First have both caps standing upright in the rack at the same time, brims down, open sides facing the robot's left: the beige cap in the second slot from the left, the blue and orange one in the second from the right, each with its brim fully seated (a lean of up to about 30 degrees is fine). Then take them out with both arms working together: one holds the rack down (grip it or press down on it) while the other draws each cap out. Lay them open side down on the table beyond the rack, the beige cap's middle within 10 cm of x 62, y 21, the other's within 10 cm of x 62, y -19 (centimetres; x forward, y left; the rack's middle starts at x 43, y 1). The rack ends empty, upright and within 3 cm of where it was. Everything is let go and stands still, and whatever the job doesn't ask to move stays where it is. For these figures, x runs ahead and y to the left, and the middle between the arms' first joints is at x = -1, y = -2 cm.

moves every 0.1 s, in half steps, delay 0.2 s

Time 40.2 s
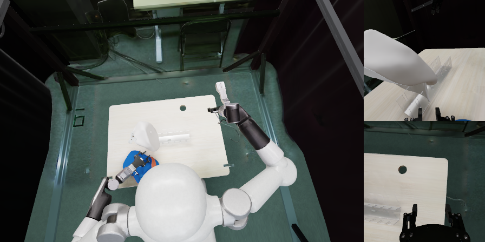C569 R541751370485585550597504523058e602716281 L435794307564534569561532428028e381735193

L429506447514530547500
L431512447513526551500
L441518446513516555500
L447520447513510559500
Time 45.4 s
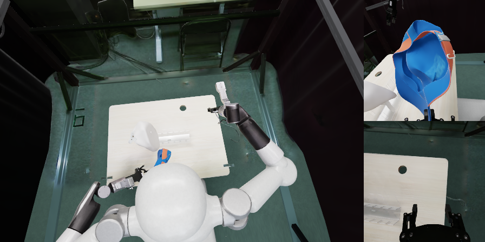C569 R541751370485585550597504523058e602716281 L451778284579542545543514411005e376719187

L575462585488470477496
L578468590494468481496
L580474592497466486496
L582480590505464488496
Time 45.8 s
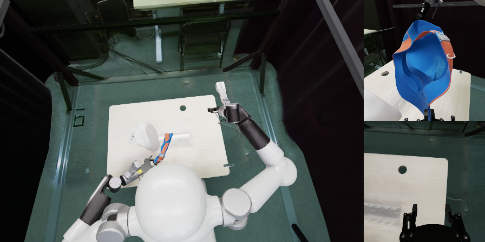C569 R541751370485585550597504523058e602716281 L465774300573537557562496422005e381735195

L582484588509462489496
L579498580513460491496
L575504575519460494496
L567520556518466496496
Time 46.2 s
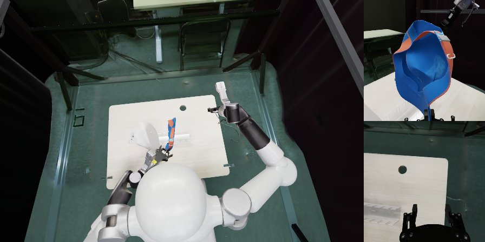C569 R541751370485585550597504523058e602716281 L479774318556531577582496443005e399756201

L554532545516472497496
L534538527508482499496
L519534516504490498496
L505516509504496498496
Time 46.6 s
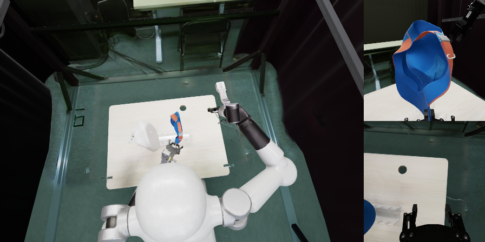C569 R541751370485585550597504523058e602716281 L490781327539522589592500460005e416764204

L502502504
L498492504
L498492504
L498492504
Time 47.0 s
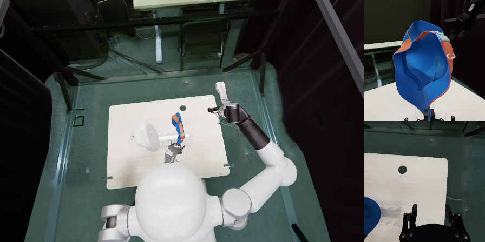C569 R541751370485585550597504523058e602716281 L491784328538520590592500461005e419765205

L498492504
L498494502
L498496502
hold
hold
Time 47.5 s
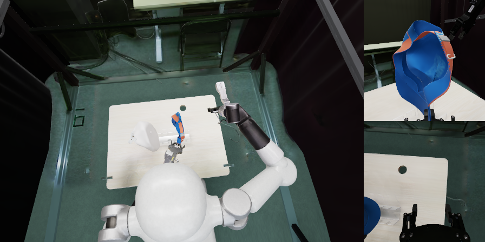C569 R541751370485585550597504523058e602716281 L491783328538520590592500461005e419765205

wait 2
L500500498502502504496
L500500496503506506496
L503502494505510509496
L504502496505512509496
L504508496504506504496
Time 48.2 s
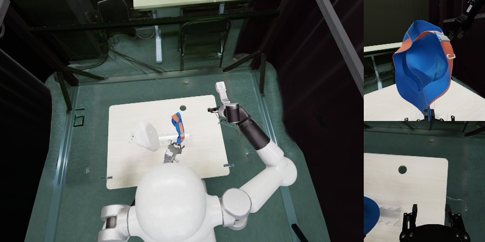C569 R541751370485585550597504523058e602716281 L490783328540519590591504458005e418765206

L502514498
L502518496
L502512496
L502510496
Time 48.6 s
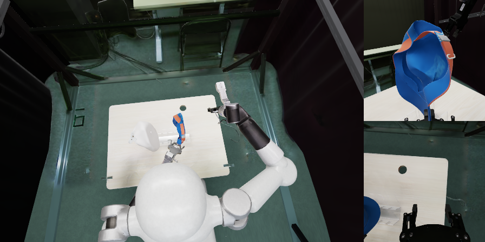C569 R541751370485585550597504523058e602716281 L490785328542518589590506456005e416765206

L502514498
L502518498
L504512498
L504510498
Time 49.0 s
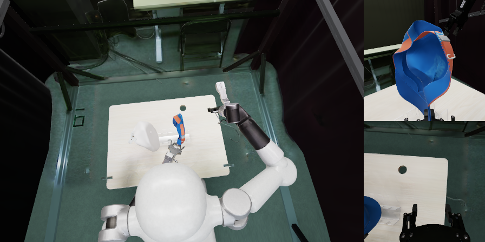C569 R541751370485585550597504523058e602716281 L490787328542518589590506456005e416765207

L504512498
L502514496
L502510498
L504512498
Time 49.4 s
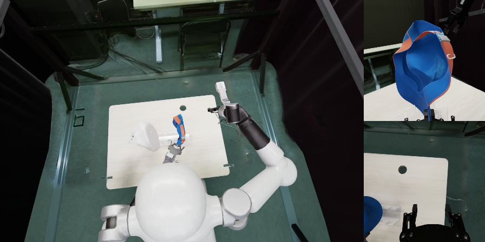C569 R541751370485585550597504523058e602716281 L490789328542518589590506456005e416765207

L504514498
L504514496
L502510496
L502512498
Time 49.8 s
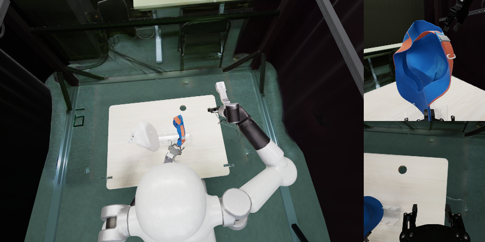C569 R541751370485585550597504523058e602716281 L490791328542518589590506456005e416765207

L502514498
L502516498
L504512498
L504512498
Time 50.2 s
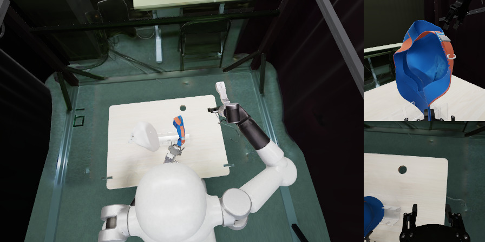C569 R541751370485585550597504523058e602716281 L490793328542518589590506457005e417765207

L504512498
L504514498
L504510498
L504504496
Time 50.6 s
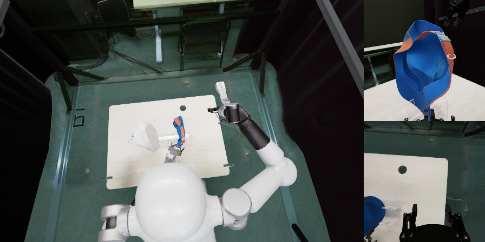C569 R541751370485585550597504523058e602716281 L490795328542518589590506457005e417765207

L504502496
L504502496
L502502496
L502502496
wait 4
R484492503499492494500 L500500500500502502524
R469486505497486488500 L500500500500502502524
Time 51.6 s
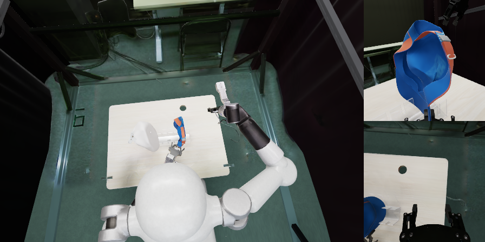C569 R541751370485585550597504523058e601716282 L491796327542518589590506456005e417765207

R435472504498478482496 L488496479500500500519
R416464500500470476500e452448564 L478490456
R393456484508472483500e457438554 L472498457502500518500
R392452472513480489500 L472504473507502535500
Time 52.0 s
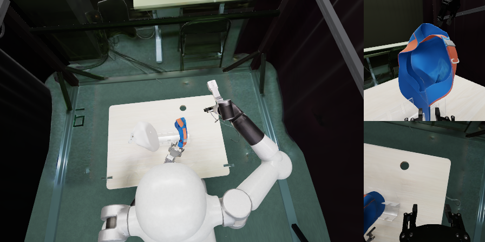C569 R530749369489588545592493537055e595713289 L489794323543518589589506455027e414764205

R396466450518496506500 L473506491513504551494
R405476439520510520500 L470508503518504566494
R430494433519522530500 L468498519520500570484
R448502435519530536500 L467494527520498570487
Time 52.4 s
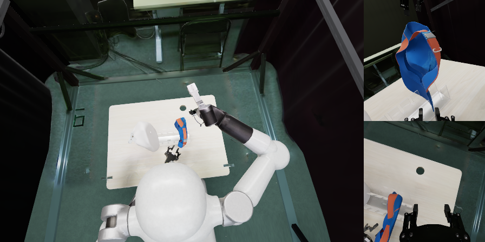C569 R509741361485582555592491538055e591706295 L483796320537525590579542456022e409762204

R461522440515528534500 L472490538519496560482
R469532449513524529500 L476490544517494552488
R479542464506514519500 L491498549509496531500
R488546475503506508500 L505506551503500512500
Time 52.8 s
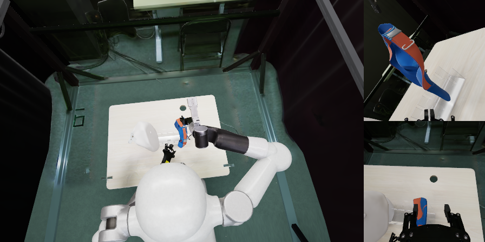C569 R500743350479569570598512517055e592707294 L476795327522526594552578466000e407763211

R495530488e500494502 L503502534
R497516490e500486502 L499500512
R502496500
hold
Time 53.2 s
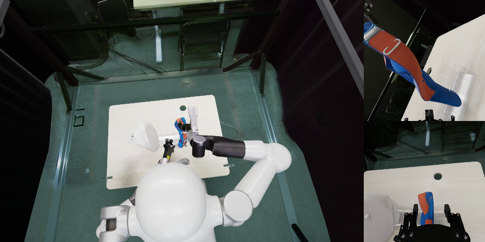C569 R498749347479567571598516515055e592709293 L477796333520526594548581467000e409765217

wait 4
R500510498502502500500 L500506502
R500520498504504500500 L500512502
R501530492504502500500 L502514504
R499532490506502501500e496496504 L502514504
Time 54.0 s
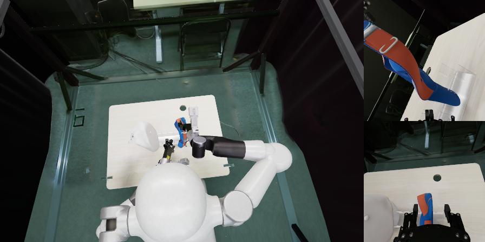C569 R499750348480565573598516513055e592708294 L477798333520526594547582467000e410765217

R501530492506504499500e493490507 L502512504
R500520496506502499500 L502512502
R496512496502500500460 L500510500
R498508496500500500460 L500510500
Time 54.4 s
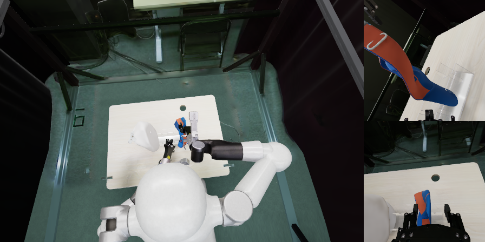C569 R499755346481562576598515512055e591709294 L477799334520525595548582468000e410765217

R498502498500500500460 L498510498
R498502498500498500475 L498508498
R500502500500500500488 L498508498
R500502500500500500492 L498508498
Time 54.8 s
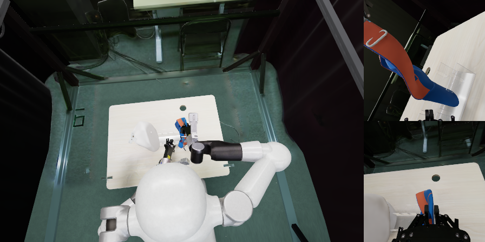C569 R499756346481562576598515512008e591709294 L477799334520525595548582468000e411766217

R500502500498500500492 L498508498
R500502500498500500492 L498508498
L498508498
L498508498
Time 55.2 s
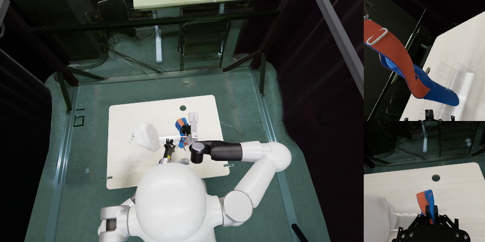C569 R499756346481562576598515512008e590708295 L477799334520525595548582468000e411766217

L498508498
L498508498
L498508498
L498508498
L498508498
L498508498
R490496499501498494492 L498508498
R480490498501496488492 L498508498
R478474504499496490492 L498508498
R485460513497496494492 L498508498
R490442523496498498492 L498508498
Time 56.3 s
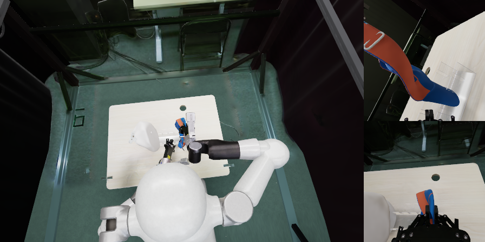C569 R496755345483565574599510513008e587704297 L477800334520525595548582468000e411766217

R494434526496500500492 L498508498
R494436526498500502492e496450502 L498506498
R496444522498500502492e496452500 L498506498
R499462516 L498508498
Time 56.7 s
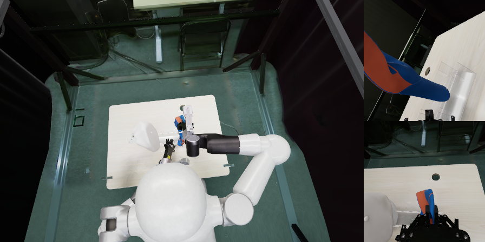C569 R495746349484569570599509514008e586697299 L477800334520525595548582468000e411766217

R497480510 L498508498
R496492502 L498508498
R496492502 L498506498
R498492502 L498506498
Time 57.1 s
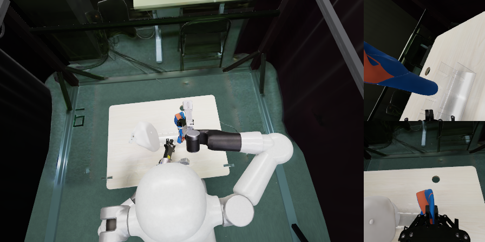C569 R495742350484570570599509514008e585692299 L477800334520525595548582468000e411766217

R498492502 L498508498
R498496502 L498508498
L498508498
L498506498
L498506498
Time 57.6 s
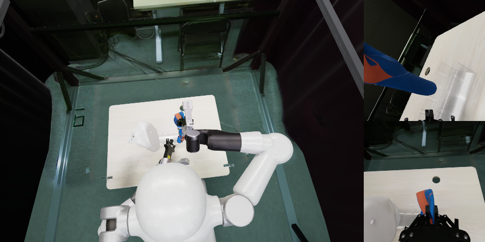C569 R495741351484569570599509514008e585692299 L477800334520525595548582468000e411766217

R500496522506500501492 L498508498
R500496544510500501492 L498508498
R507502559521494492492 L498508498
R510506563530488483492 L498506498
R518516542537480471492 L503488494
R524520524542476462492e511492493 L507472493
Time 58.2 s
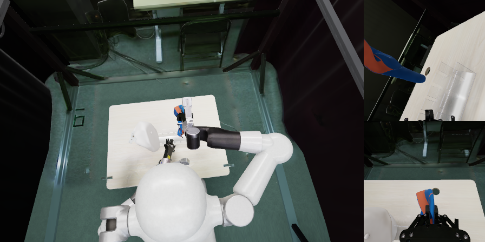C569 R495739362483557580598502520008e586693299 L477800334520525595548582468000e410765217

R525536508540472457492e515496489 L503470470502502500514
R525538508540470455492 L495478449502502498509
R530558503536470457492 L477498424499504490518
R530570501532470457492 L464504412498506482511
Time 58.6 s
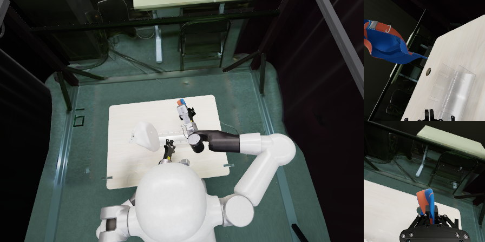C569 R498742367478534592588466534008e588693297 L477796329521526594548581467009e407763213

R532584499526472456492 L439514418493508465522
R534588501522474456492e519536486 L428514431490510451515
R534592499522474458492e522544484 L422506449487500447524
R538598499522476460492 L429496459481492444516
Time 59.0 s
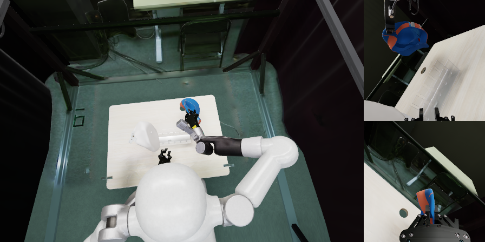C569 R502755367464521591563433540008e590696295 L468798313533523591565564460031e396754201

R534598497520474458492 L448480477477482442518
R528592497522472458492e509540489 L461470492475476443511
R528588499524472458492e513548485 L475456508473470443512
R540596500522476458492 L480452516471466445508
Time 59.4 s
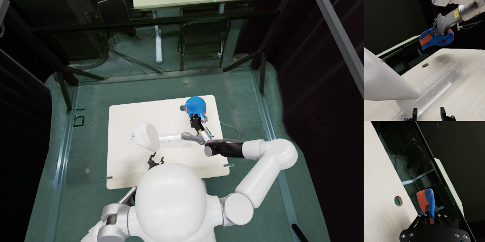C569 R506771367450516585531412535008e592703294 L457795307533525591589524462054e390746193

R534594499522474458492 L486450519471466449509
R526590496522472458492e494540497 L484452521472468451506
R522586496519478466492e497552492 L488460517481476464506
R528588501515486473492 L491468513488482477500
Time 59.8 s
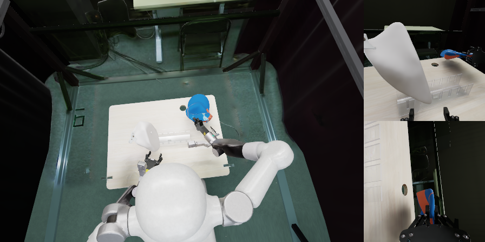C569 R511788366438518576497402521008e591710294 L454787310522536591597481484066e394746188

R514574497507490485492 L493482507495490488500
R504556496501496494492e493548489 L495490506
R503532494e505534484 L498496502
R508514497 L498496502
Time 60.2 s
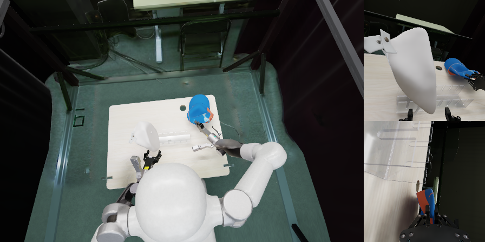C569 R514802367434521573483402513008e589718294 L452784312520539590595470492068e398747187

R506506499 L500496502
R506504501 L500496502
R506504501 L500496502
R504504500
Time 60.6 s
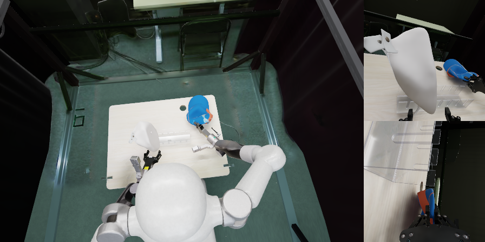C569 R514803366435521573484402514007e589721292 L452784312519539590595470492068e398747186

hold
hold
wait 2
R500500500500500500534
R500500500500500500534
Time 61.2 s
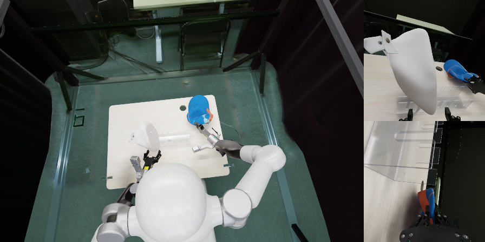C569 R515804366435521573484402514007e589721292 L452783312519538590595470493068e398747186

R500500500500500500528
R500500500500500500509
hold
hold
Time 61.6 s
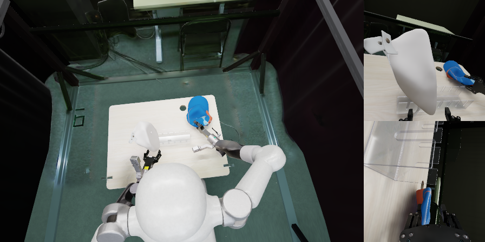C569 R515804366435521573484402514040e589721292 L452783312519538590595470493068e398747186

hold
hold
R516494481500500500512
R534488461500500500512
R528482454492500499515
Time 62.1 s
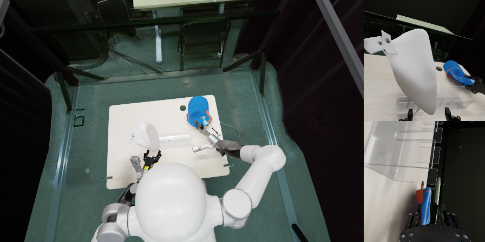C569 R516803365435521573484402514044e591720291 L452783312519538590595470493068e398747186

R512474457482500500508e554472457
R480456460466500501505e557458453
R461446462454502502500
R439434462449500505500
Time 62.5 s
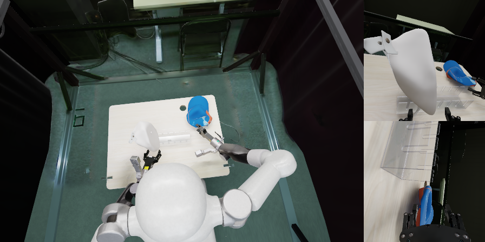C569 R518801355436534569482406530057e599714285 L452783312519538590595470493068e398747186

R433438462445500503500
R427448461444500503500
R423456463445500505500
R417476462445500505492e473500534
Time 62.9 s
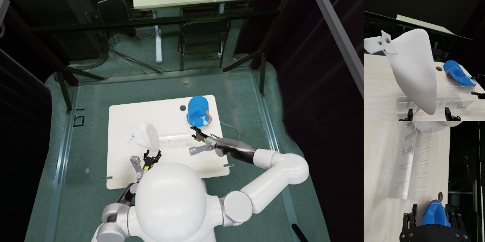C569 R507792346437559550484427567058e603706283 L452783312519538590595470493068e398747186

R415488462444500503492e460510545
R415508462444500503486
R415516466445500503490
R419530468447500503486
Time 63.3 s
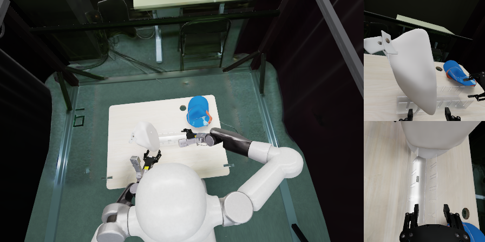C569 R491791337435573521487461591048e595706290 L452783312519538590595470493068e398747186

R420536473449502503491
R440534478464502503491
R457526484476500502495e458536518
R479514492488500501500e481524506
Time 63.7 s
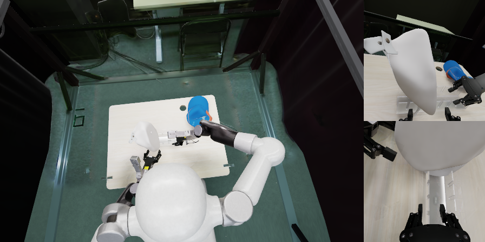C569 R476797332434575496489495599034e583710299 L452783312519538590595470493068e398747186

R490504497
hold
hold
hold
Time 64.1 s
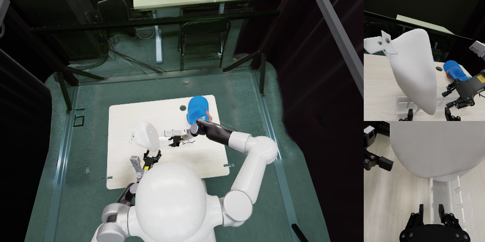C569 R474798331434574492489500599032e579714301 L452783312519538590595470493068e399748187

R490508499 L499502506500494500500
R480518498 L499506512500488500500
R472526497 L501510516498486500500
R470528497 L500510518498484500500
R472526497 L501508516500484500500
R476522496 L503508514500488498500
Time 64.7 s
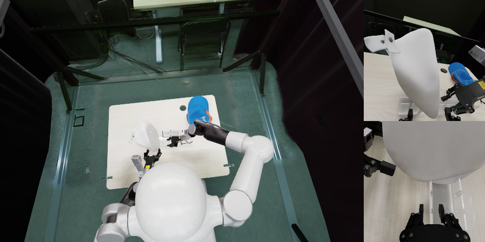C569 R469803331434575493489500599032e575716302 L452785315510539592596471502068e404752187

R486512497500500500468 L501504508500494498460
R496504498500500500468 L500500504500498500460
R500502500500500500480 L500500500500500500460
L502500500500500500460
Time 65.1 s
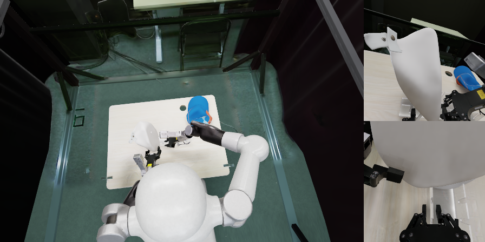C569 R466805330434575493489500599003e572718303 L452786317505539592595470508042e409755189

L502500500500500500460
L502500500500500500460
L500500500
hold
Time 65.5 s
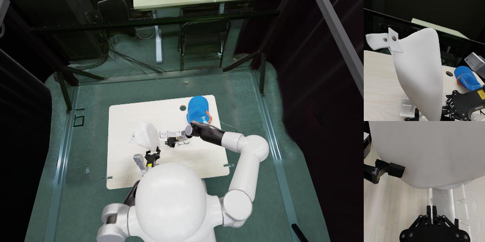C569 R466806331434574493489500599003e572719303 L452786317504539592595470508041e409755189

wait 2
L508498499501498506490
R500502498 L514496497503496512490
L514480497501496510490
L512466499501498506490
L506446503
L504434504
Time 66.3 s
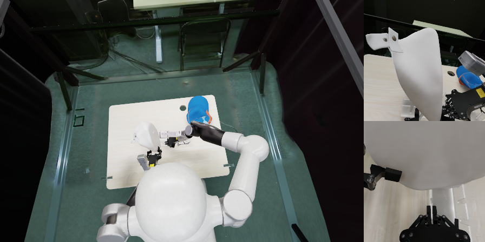C569 R466806330433574493489500599003e572719303 L454783316499538592597478510041e412756189

L501442508510498499490
L499456512514498499490
L499482506508500501490
L498492504
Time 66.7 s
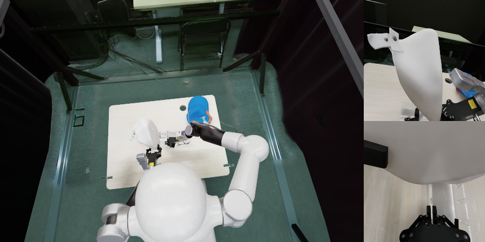C569 R466806330433574493489500599003e572719303 L454772318499533594597477509041e412757190

hold
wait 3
L489500513503498490490
L480498526504498480490
R500502500500500500529 L462502547505498466490
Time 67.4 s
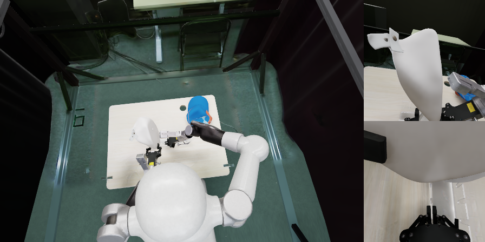C569 R466806330433574493489500599003e572719303 L454771319500531595596474508041e412757190

R500502500500500500529 L450504564508498455490
R500498502500500500523 L437512573506496452490
R499494506502500500506 L435520574504496452490
R515478507 L435528576504496452490
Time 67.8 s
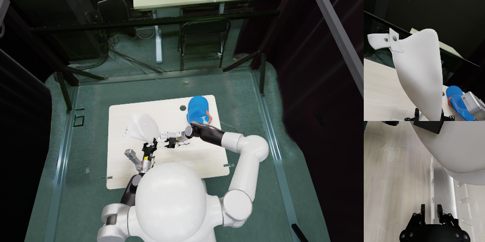C569 R466806330434575492489500599030e573718303 L447773330510527596584446507041e412759194

R532462507 L435536574502496452490
R566444506 L435548572498496454490
R590432502 L437556571496498453490
R606436502 L437564569496500455490
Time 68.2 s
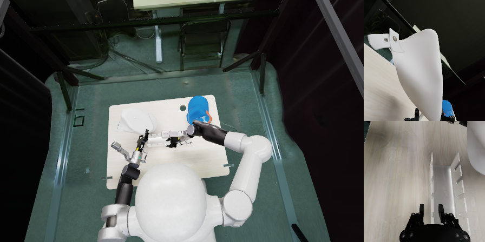C569 R472800329434575492488500599030e579715300 L435780345517521596559419507041e413763204

R609444498e588472440 L437568569496500459490
R585458498e567486448 L449570558495500465490e507512575
R558468499 L460568547495500471490e508508569
R526484496 L478558526497498484490
